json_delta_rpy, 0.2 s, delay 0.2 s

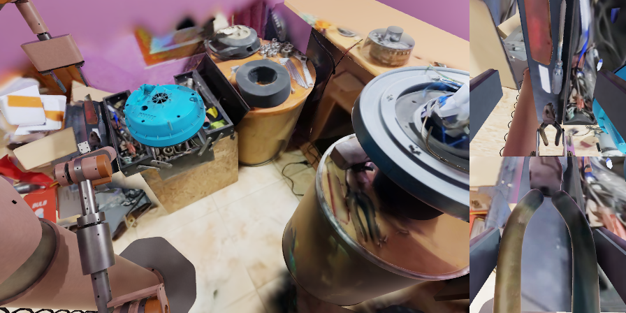R 271 201 34, 31 66 -68, 91 -43 0, 68. L 397 453 131, -12 -22 -97, 88 -47 0, 70. Camera 208 -443 653, 45 36 -82, 61 -80 -2

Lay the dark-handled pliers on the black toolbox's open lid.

{"right": {"position": {"x": -0.4, "y": 1.1, "z": -15.4}, "rotation": {"roll": -0.2, "pitch": -0.2, "yaw": 0.1}, "grip": 0.35}}
